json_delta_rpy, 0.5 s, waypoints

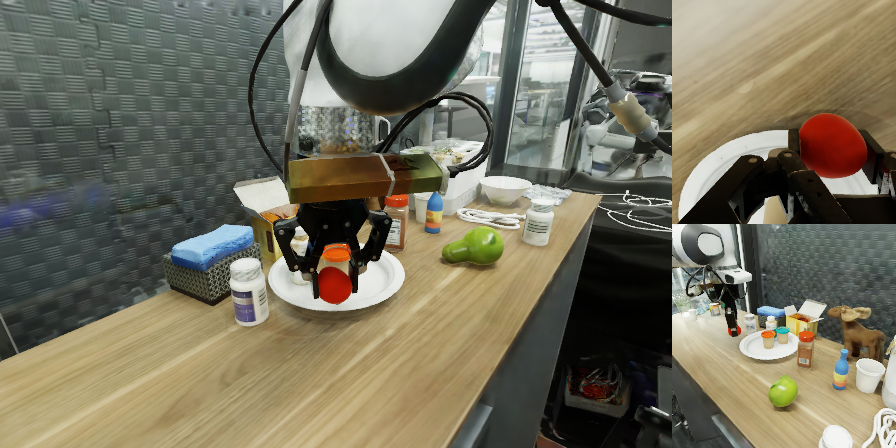R 558 164 67, 2 0 -100, 56 83 1, 41. Camera 299 432 298, 64 -68 -37, -73 -68 -3

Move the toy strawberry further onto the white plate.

{"arm": {"position": {"x": 32.7, "y": -49.7, "z": -25.5}, "rotation": {"roll": 0.0, "pitch": 1.5, "yaw": -5.8}, "grip": 0.00}}
